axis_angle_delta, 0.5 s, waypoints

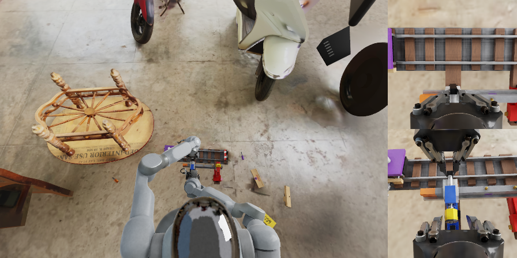R 433 39 123, 50 1 -87, -6 -100 -5, 47. L 534 41 126, -1 2 -100, -4 -100 -1, 14. Camera 46 17 1541, 47 1 -88, 0 -100 -1

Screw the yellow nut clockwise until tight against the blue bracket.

right position: 0.0 0.8 0.1; rotation: -1.00 0.04 0.01 13.7; gripper: 0.3
left position: 0.0 0.0 0.0; gripper: 0.0
